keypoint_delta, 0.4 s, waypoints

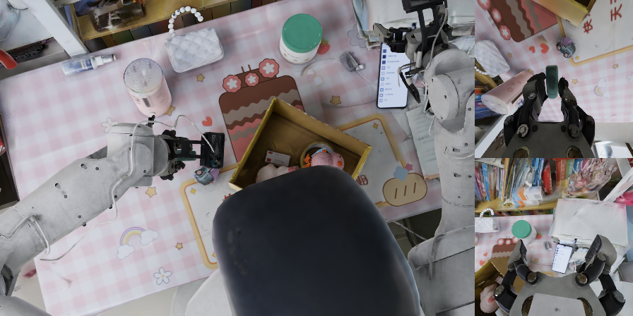R 328 1081 459, -22 57 79, 97 1 26, 120. L -121 1187 202, 24 96 17, -3 18 -98, 22. Camera 1337, 0 99 16, 100 0 0

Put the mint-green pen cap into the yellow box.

R500500500500500500500500500 L665485534493495539503499492
